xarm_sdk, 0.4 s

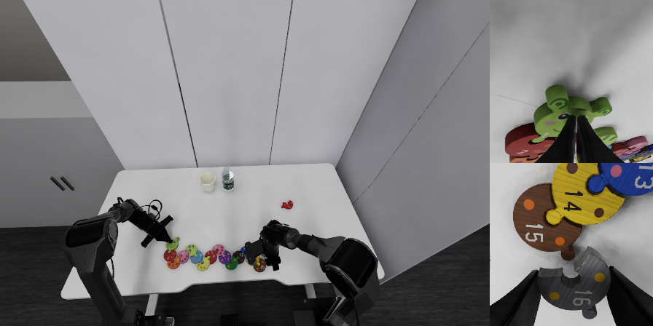R 217 -135 37, 2 -4 -100, 99 16 1, 49. L 303 268 27, -19 -51 -84, 67 -69 27, 0. Camera -81 -15 880, 69 -4 -72, -5 -100 1
right.set_servo_cartesian([217.0, -134.5, 37.0, 179.5, 2.3, 98.9])
right.set_gripper_position(421)
left.set_servo_cartesian([303.1, 267.6, 26.5, 162.2, 28.4, 35.7])
left.set_gripper_position(0)

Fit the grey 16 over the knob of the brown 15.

right.set_servo_cartesian([214.3, -132.2, 31.5, 179.1, 2.0, 98.9])
right.set_gripper_position(330)
left.set_servo_cartesian([301.1, 269.3, 22.8, 163.0, 28.0, 35.7])
